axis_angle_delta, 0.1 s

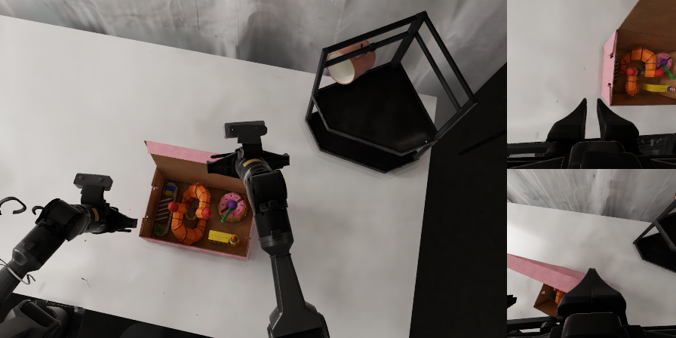R 434 -73 273, 50 31 -81, 35 -93 -14, 0. L 257 191 156, 21 -10 -97, 6 -99 11, 19. Camera 122 -165 1272, 27 6 -96, 21 -98 0

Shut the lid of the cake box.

right position: -0.6 0.3 -0.6; rotation: -0.29 0.93 0.24 1.5
left position: -1.5 4.1 0.0; rotation: 0.29 -0.77 -0.57 7.9; gripper: 2.0
